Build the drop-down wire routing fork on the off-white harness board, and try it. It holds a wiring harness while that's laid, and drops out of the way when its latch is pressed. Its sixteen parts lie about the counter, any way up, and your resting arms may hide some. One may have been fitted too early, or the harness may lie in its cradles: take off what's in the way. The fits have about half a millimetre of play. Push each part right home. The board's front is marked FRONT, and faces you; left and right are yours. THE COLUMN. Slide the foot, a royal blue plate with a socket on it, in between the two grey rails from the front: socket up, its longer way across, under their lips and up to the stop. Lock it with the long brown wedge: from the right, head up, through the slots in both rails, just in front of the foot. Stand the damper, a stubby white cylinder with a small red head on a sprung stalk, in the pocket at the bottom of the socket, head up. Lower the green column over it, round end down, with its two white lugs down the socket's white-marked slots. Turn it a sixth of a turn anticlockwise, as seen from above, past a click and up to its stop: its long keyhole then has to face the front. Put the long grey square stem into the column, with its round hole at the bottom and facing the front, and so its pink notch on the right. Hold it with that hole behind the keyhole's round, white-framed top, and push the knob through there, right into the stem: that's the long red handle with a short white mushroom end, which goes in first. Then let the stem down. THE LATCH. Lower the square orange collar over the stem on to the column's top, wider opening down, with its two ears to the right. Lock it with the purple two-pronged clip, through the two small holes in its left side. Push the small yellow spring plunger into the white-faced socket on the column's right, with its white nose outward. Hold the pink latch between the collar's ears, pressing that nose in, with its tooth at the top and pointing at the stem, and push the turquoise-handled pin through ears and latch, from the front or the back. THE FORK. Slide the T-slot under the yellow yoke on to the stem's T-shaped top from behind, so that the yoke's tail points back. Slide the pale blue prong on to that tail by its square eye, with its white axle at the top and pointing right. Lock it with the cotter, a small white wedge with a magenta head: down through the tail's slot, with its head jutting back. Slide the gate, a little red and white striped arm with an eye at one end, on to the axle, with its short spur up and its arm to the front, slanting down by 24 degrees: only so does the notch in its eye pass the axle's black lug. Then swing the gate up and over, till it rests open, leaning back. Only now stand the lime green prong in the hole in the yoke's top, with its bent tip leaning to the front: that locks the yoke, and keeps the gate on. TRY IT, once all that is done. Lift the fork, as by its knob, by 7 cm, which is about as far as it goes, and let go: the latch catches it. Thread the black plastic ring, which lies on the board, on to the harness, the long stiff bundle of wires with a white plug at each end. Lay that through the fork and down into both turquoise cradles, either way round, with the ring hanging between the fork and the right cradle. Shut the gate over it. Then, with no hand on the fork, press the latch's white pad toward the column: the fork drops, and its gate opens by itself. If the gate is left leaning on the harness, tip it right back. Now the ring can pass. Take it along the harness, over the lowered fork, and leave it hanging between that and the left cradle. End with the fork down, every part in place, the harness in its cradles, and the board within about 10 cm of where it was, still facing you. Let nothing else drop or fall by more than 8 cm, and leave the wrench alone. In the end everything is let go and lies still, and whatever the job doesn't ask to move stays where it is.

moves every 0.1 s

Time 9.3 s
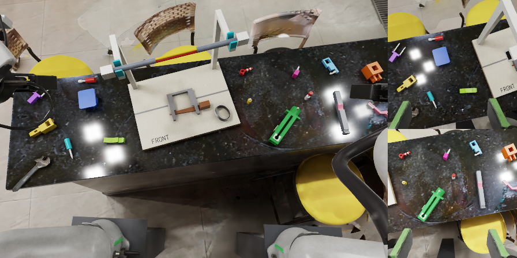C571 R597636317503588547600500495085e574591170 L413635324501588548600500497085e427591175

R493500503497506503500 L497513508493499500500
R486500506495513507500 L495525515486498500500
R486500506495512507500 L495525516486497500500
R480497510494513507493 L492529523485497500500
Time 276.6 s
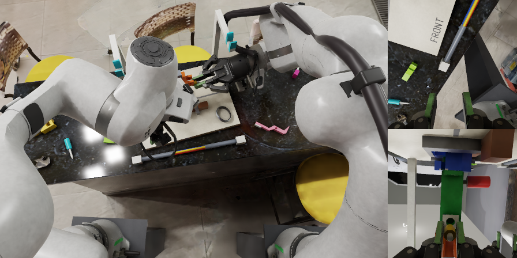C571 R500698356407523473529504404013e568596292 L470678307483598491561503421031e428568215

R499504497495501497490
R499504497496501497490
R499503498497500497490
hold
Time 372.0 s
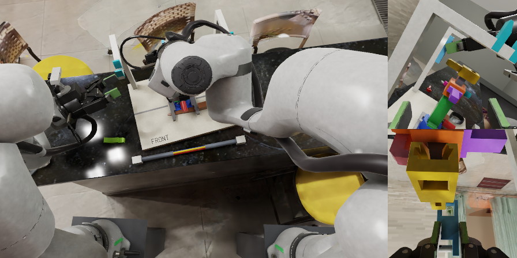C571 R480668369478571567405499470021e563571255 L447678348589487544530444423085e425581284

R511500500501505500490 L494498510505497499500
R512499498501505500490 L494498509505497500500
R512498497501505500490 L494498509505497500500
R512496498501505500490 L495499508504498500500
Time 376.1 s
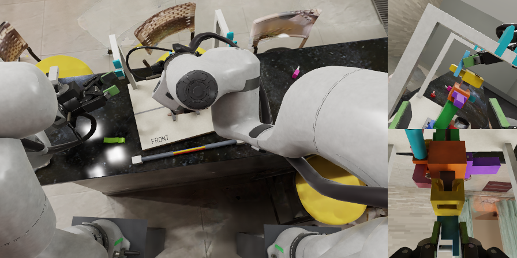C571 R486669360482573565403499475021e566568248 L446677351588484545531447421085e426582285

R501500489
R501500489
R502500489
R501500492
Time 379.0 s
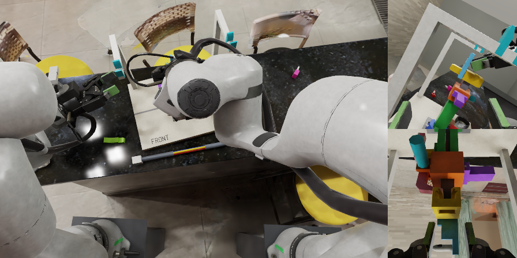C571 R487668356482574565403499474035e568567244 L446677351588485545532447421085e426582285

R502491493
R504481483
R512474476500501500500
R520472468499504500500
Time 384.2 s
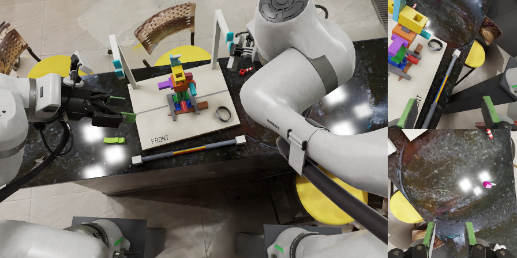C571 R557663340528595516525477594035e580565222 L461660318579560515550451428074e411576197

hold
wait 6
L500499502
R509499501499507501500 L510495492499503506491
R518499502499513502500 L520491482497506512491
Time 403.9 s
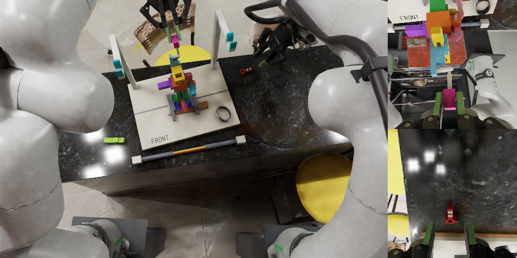C571 R558718390452586483533500406035e576602297 L487652364522569432597494525014e440600301

L491529503499497507490
L491531501499497507490
L492533499500497507490
L492535498500497507490
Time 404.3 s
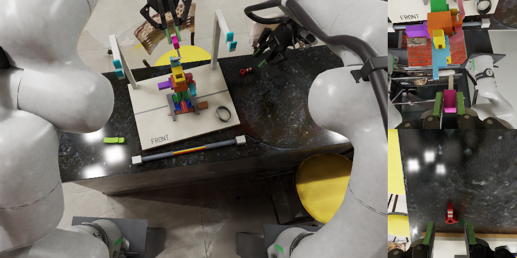C571 R558718390452586483533500406035e576602297 L487653364522569431597494525014e440600301

L493533499500497506490
L492533499500498507490
L492533500500498507490
L492533500500498507490
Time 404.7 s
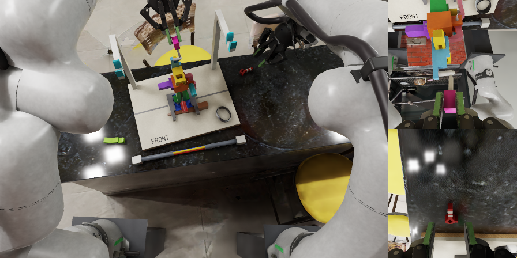C571 R558718390452586483533500406035e576602297 L488653363522569431597494525014e440600301

L492533501500498507490
L492533501500498507490
L492533501500498507490
L492533501500498507490
L492533501500498507490
L492533501500498507490
L492533501500498507490
L492533501500498507490
L492533501500498507490
L492533501500498507490
R500500500 L500500500500500500490
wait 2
L497501501
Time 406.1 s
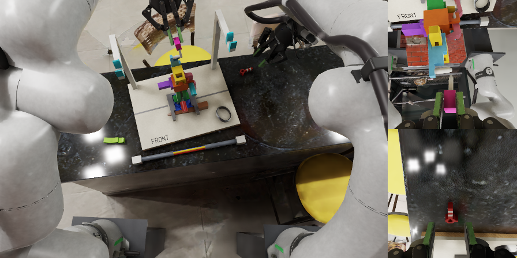C571 R558718390452586483533500406035e577602297 L489653363522568430597493524014e440600301

L496501502
L495500502
L496500502
L498500501
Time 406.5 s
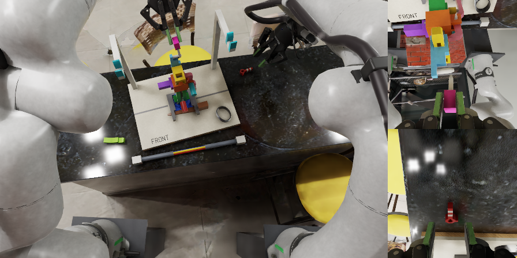C571 R558718390452586483533500406035e577602297 L488653363523568431597493525014e440600301

hold
hold
hold
hold
hold
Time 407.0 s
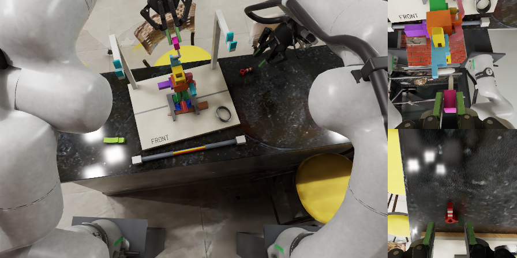C571 R558718390453586483533500406035e576602297 L488653363522568431597494525014e440600301

hold
R494509499 L499497500502499502490
R490517497 L499494500503499503490
R490519497 L499494500503499503490
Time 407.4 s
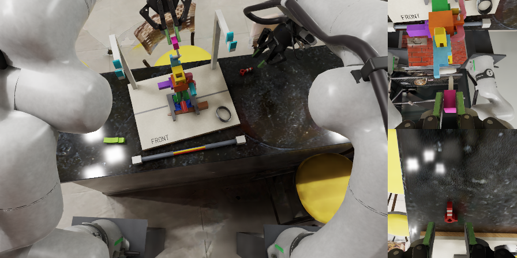C571 R556718389452586482534499406035e576602297 L487652363522569431597495525014e440600301

R489523498 L500492500505499503490
R490525500 L501493499505499503490
R491525502 L501494499505499503490
R492522503502502499500 L501496498504498502490
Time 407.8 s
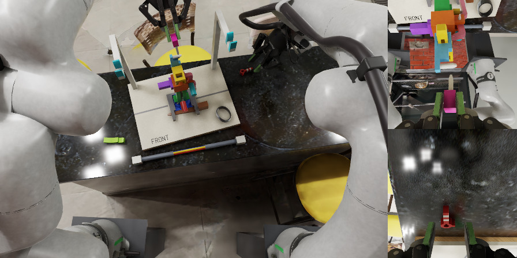C571 R554723387452586481534498406035e576603298 L487650364520572434597497525014e440598299

R493520504503502499500 L501496497505498503490
R494518504503502499500 L501497496506498503490
R494517504503502500500 L502496495506498504490
R495514505502502500500 L502494494507499505490
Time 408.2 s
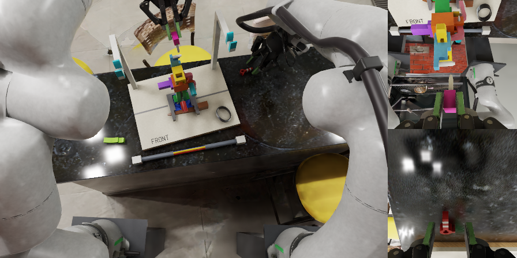C571 R553725387453586481535498406035e575604298 L488648364518576437597498526014e440595297

R496512505502502500500 L501494493508498505490
R497511506503502500500 L501495494507498504490
R497510507503502500500 L499498494505498503490
R497510506503502500500 L497500495503499502490
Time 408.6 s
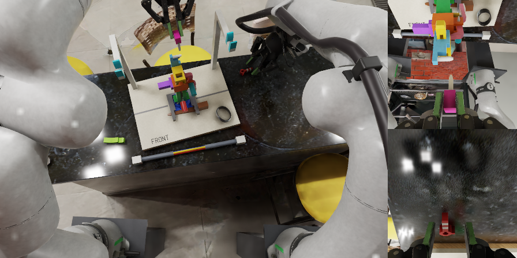C571 R553726387453586481534498406035e575604299 L489646363515580442597501526014e441591293

R497510506503502500500 L497503496
R497509504 L497504498
R498506503 L498504498
R499503501 L498504498
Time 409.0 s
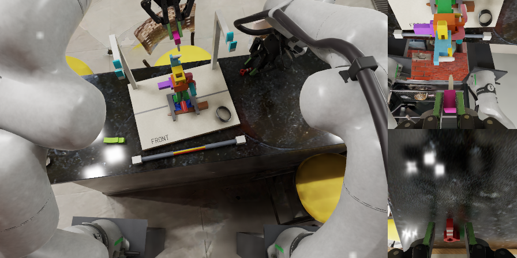C571 R552728388453587483532500405035e574605299 L488647363515580442596501527014e441590292

L498502498
L499501498
R501498500
R501498500
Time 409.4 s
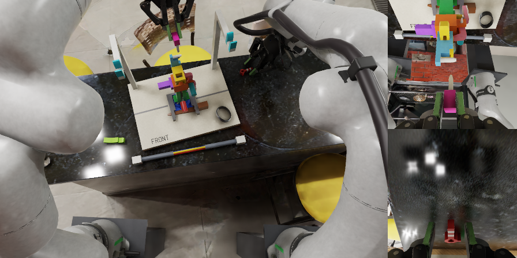C571 R551729388453587484533500406035e574605299 L488647362515581443596502528014e441589291

R501498500
R501498500
R501498500
R501498500
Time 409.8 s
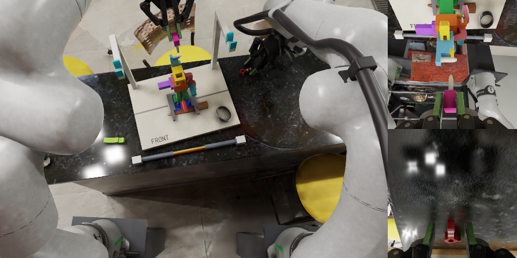C571 R551729388453587484533500406035e574605299 L488647362515581443596502527014e441589290

R501498500
hold
hold
hold
hold
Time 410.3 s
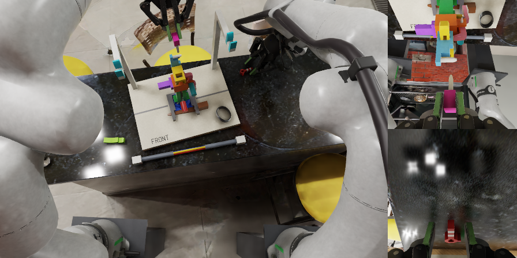C571 R552728388453587484533500406035e574605299 L488647362515581443596501527014e441589290

hold
hold
hold
hold
R500500498499500500465 L498501506
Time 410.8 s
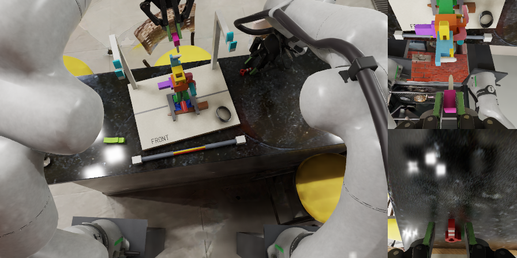C571 R552728388453587484533501406034e574605299 L488647362515581443596501527014e441589291

R500500498499500500465 L495502511499500500490
R500500498499500500468 L493503516498501501490
R500500498499500500478 L492503517497501502490
R500500498499500500488 L491506514496502502490
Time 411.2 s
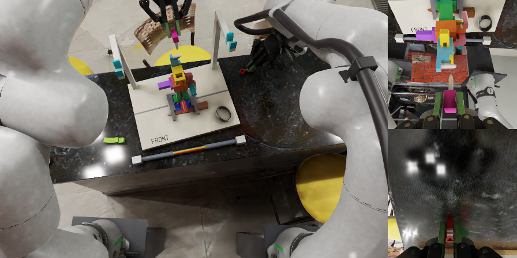C571 R552728388453587484533500406007e574605299 L487648366515581443596501527014e441592294

R500500499499500500493 L491508511497502502490
R500500499499500500493 L492510507498501502490
R500500500500500500493 L493511503498501502490
L493511499
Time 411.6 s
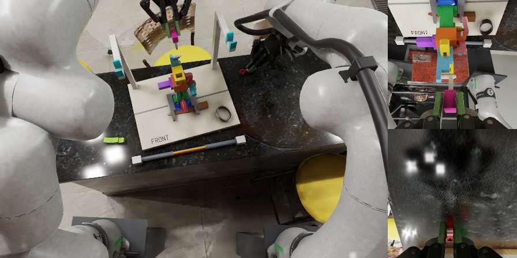C571 R552728388453587483533500406007e574605299 L486652368515580441596502527014e442596297

L493512498
L494513497
L494515496
L494516495
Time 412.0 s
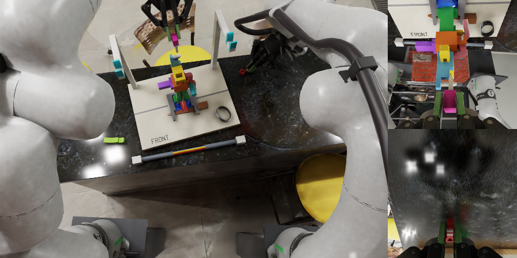C571 R552728388453587483533500406007e574605299 L487656368515579441596502527014e442597298

L494514494
L494509494
L494507493
L494506493
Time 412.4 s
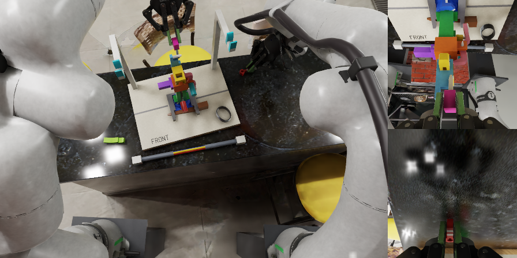C571 R552728388453587483533500406007e574605299 L487660368515579440596502527014e442597298

L493506492
L493506491
L494503491
L494501492
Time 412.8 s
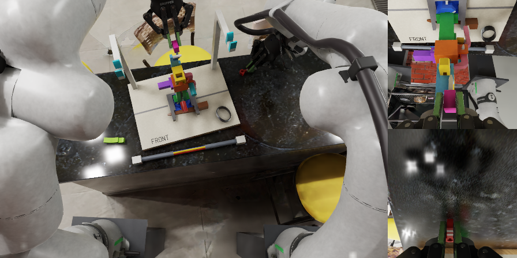C571 R552728388453587483533500406007e574605299 L486662367515579440596502527014e442596297

L494499493
L494498493
L494498494
L494498494
